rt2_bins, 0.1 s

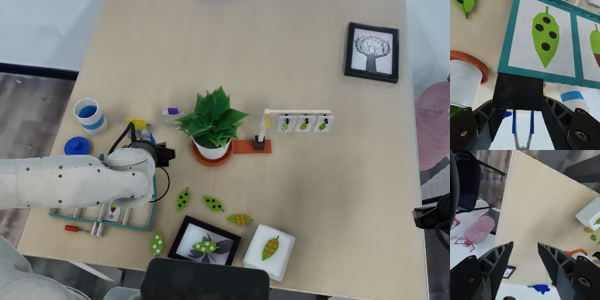R 310 -400 217, 32 12 -94, -34 94 1, 43. L 435 223 98, 62 14 -77, -21 98 0, 45. Camera 20 -25 988, 43 6 -90, 13 -99 0

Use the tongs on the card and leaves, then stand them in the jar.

0 128 128 128 128 128 128 119 129 128 128 128 128 128 106
